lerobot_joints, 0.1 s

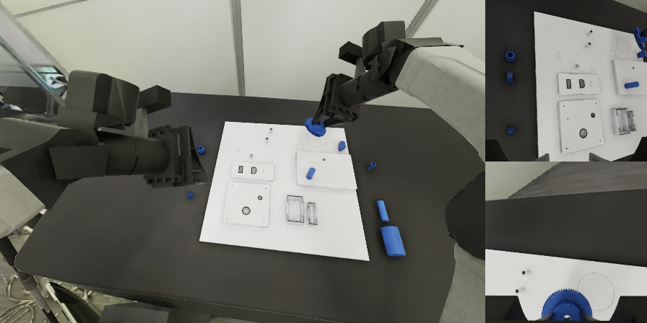R joints 4 131 119 -48 -20 11, 516 -149 95, 44 37 -82, 6 -92 -38, 30. L joints -9 78 62 -39 18 -17, 299 134 149, 48 -40 -78, -8 -91 41, 45. Camera 123 10 512, 53 8 -84, 8 -100 -4
{"right_j1.pos": 4.0, "right_j2.pos": 131.2, "right_j3.pos": 118.5, "right_j4.pos": -47.9, "right_j5.pos": -19.7, "right_j6.pos": 11.1, "right_grip.pos": 41, "left_j1.pos": -9.4, "left_j2.pos": 78.1, "left_j3.pos": 62.0, "left_j4.pos": -39.2, "left_j5.pos": 18.3, "left_j6.pos": -16.8, "left_grip.pos": 61}

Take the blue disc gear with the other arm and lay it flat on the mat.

{"right_j1.pos": 1.8, "right_j2.pos": 125.5, "right_j3.pos": 111.3, "right_j4.pos": -43.7, "right_j5.pos": -32.3, "right_j6.pos": 19.2, "right_grip.pos": 22, "left_j1.pos": -9.0, "left_j2.pos": 81.2, "left_j3.pos": 60.8, "left_j4.pos": -32.3, "left_j5.pos": 29.1, "left_j6.pos": -28.1, "left_grip.pos": 67}
